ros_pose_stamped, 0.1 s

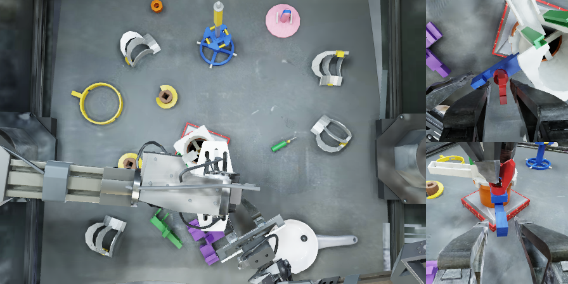R -88 -28 71, 84 49 -24, 51 -86 0, 30. L -46 -2 120, 1 2 -100, 100 -2 1, 21. Camera -4 6 721, 6 0 -100, 0 -100 0
right_pose: {position: {x: -0.0877, y: -0.0283, z: 0.0711}, orientation: {x: -0.761, y: -0.207, z: -0.594, w: 0.159}}
right_gripper: {position: 0.0297}
left_pose: {position: {x: -0.0463, y: -0.0022, z: 0.1204}, orientation: {x: -0.715, y: -0.699, z: -0.012, w: 0.003}}
left_gripper: {position: 0.0209}

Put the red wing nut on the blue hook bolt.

right_pose: {position: {x: -0.1055, y: -0.0359, z: 0.0862}, orientation: {x: -0.763, y: -0.206, z: -0.587, w: 0.176}}
right_gripper: {position: 0.0301}
left_pose: {position: {x: -0.0459, y: -0.0043, z: 0.1425}, orientation: {x: -0.714, y: -0.700, z: -0.005, w: 0.000}}
left_gripper: {position: 0.0221}
